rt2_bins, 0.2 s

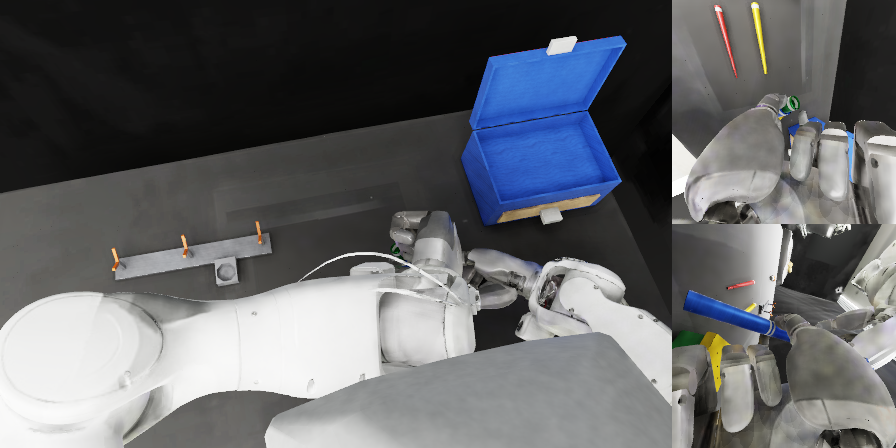R 367 -139 109, -13 95 -28, -85 3 52, 20, tips -40 -81 196, -37 -107 195, -19 -77 100, 0 -79 94, 19 -84 81. L 419 -94 195, 55 32 -77, 62 -78 13, 33, tips -45 77 197, -42 117 197, -17 76 101, 2 78 95, 22 81 85. Camera 191 52 875, 38 -8 -92, -20 -98 0

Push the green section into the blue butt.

0 129 128 129 128 127 128 255 128 128 128 128 128 128 128 128 128 128 128 128 128 128 128 131 130 132 128 128 128 159 128 128 128 128 128 128 128 128 128 128 128 128 128 128 128
